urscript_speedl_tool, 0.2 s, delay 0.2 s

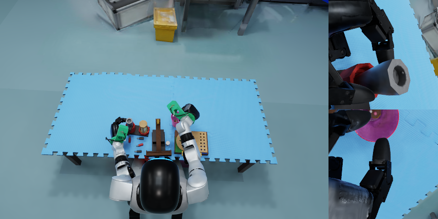R 107 977 571, -45 86 23, 42 -2 91, 25, tips 6 70 125, 3 104 119, -42 46 51. L -174 1022 528, 77 28 58, 54 20 -82, 32, tips -6 -69 129, -7 -108 124, -46 -48 60. Camera 1105, 2 85 52, 100 -2 0

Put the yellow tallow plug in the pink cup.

speedl(in_tool([0.000, 0.000, 0.000, 0.00, 0.00, 0.00]), a=5) # right
rq_move(170) # right
set_thumb([0.000, 0.000, 0.000]) # right
set_index([0.000, 0.000, 0.000]) # right
set_middle([0.000, 0.000, 0.000]) # right
speedl(in_tool([0.007, 0.004, 0.006, -0.05, -0.06, 0.07]), a=5) # left
rq_move(255) # left
set_thumb([0.000, 0.000, 0.000]) # left
set_index([0.000, 0.000, 0.000]) # left
set_middle([0.000, 0.000, 0.000]) # left
